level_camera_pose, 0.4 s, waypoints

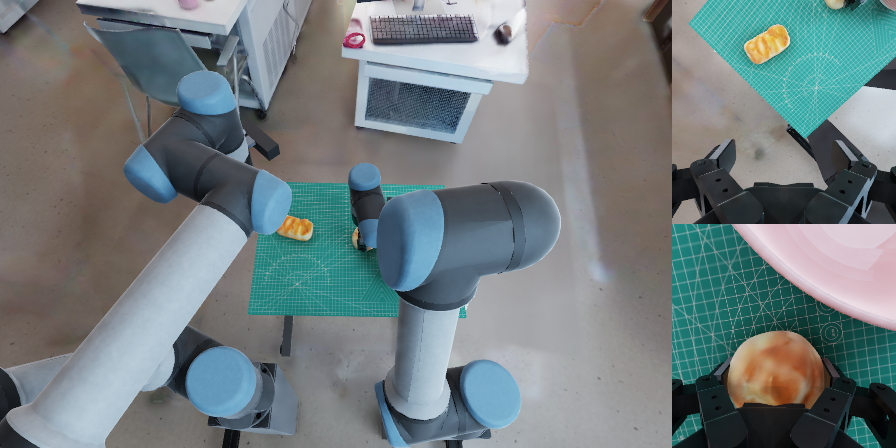R 112 981 532, 11 99 -2, -21 0 -98, 69. L -176 657 435, 1 100 1, 70 -1 -72, 85. Camera 1002, 2 86 51, 100 -2 0
R528745383511599498479500402069 L456664359501600501570499428085

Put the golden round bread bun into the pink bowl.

R530739385511599498482500402029
